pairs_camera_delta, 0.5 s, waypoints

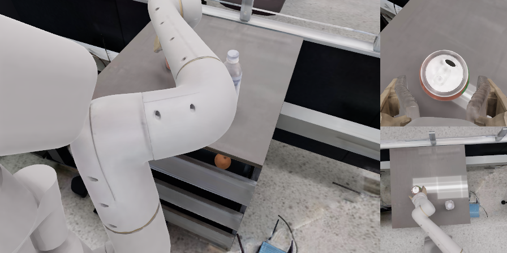R -51 -258 927, -6 7 100, 99 -9 7, 99. Camera 641, 0 -63 -78

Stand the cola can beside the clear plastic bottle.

position x=-1 y=+4 z=+26 rotation rx=-0.3 ry=+0.1 rz=-0.1 grip=-42
